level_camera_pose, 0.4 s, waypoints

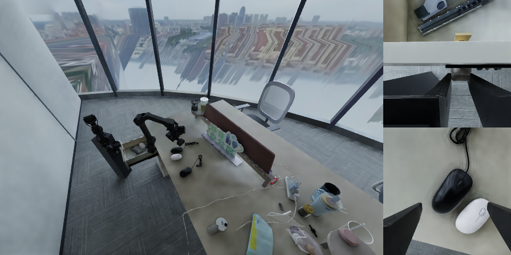R -140 884 794, 9 99 8, 75 -1 -66, 83. L -783 1133 889, 33 92 22, 51 3 -86, 18. Camera 991, 0 66 75, 100 0 0
R465721448509599508575499434083 L304783472533592522551503414018

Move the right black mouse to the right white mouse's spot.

R476720413510599507558500419084 L304783472533592523551503414013
